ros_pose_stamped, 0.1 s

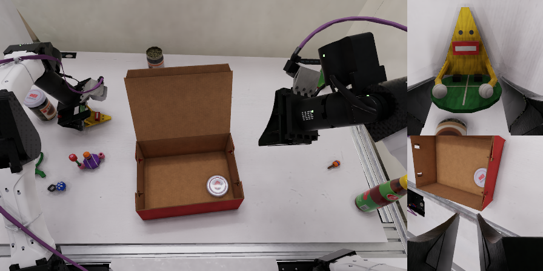R 255 -150 256, 36 50 -78, 21 -86 -46, 24. L 465 357 26, 3 -38 -92, -99 -12 1, 86. Camera -1 5 702, 51 -4 -86, -2 -100 4
right_pose: {position: {x: 0.2545, y: -0.1496, z: 0.2558}, orientation: {x: -0.943, y: -0.057, z: -0.207, w: 0.255}}
right_gripper: {position: 0.0243}
left_pose: {position: {x: 0.4655, y: 0.3573, z: 0.0257}, orientation: {x: 0.734, y: -0.650, z: 0.142, w: 0.134}}
left_gripper: {position: 0.0862}

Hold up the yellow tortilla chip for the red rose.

right_pose: {position: {x: 0.2545, y: -0.1497, z: 0.2557}, orientation: {x: -0.943, y: -0.057, z: -0.207, w: 0.255}}
left_pose: {position: {x: 0.4698, y: 0.3518, z: 0.0433}, orientation: {x: 0.730, y: -0.655, z: 0.151, w: 0.120}}
left_gripper: {position: 0.0865}
